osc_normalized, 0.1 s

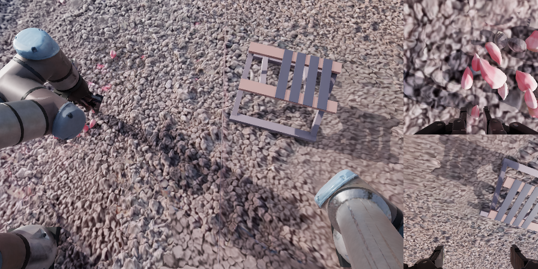R 380 -539 418, 47 2 -88, -2 100 1, 88. L 443 347 32, 0 0 -100, 23 97 0, 24. Camera 66 -5 764, 34 -2 -94, -3 -100 1

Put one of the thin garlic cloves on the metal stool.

[0.000, 0.000, 0.000, 0.000, 0.000, 0.000, -1.00, 0.000, 0.000, -0.005, 0.000, 0.000, 0.000, 0.45]
